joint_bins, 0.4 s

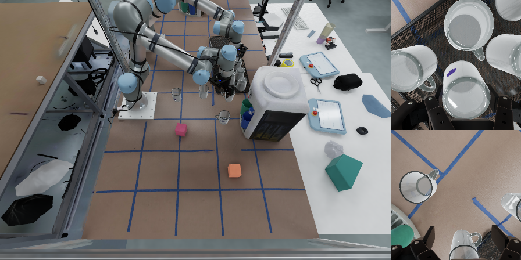R joints 75 -74 100 -118 -90 123, 588 -393 153, 0 0 -100, -67 74 0, 87. L joints -112 -139 -59 -72 90 7, 689 -45 82, 0 0 -100, -50 -87 0, 66. Camera 432 -1123 1004, -2 48 -88, 100 0 -2

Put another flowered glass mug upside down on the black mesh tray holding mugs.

121 132 127 125 128 121 254 128 128 127 129 129 128 239
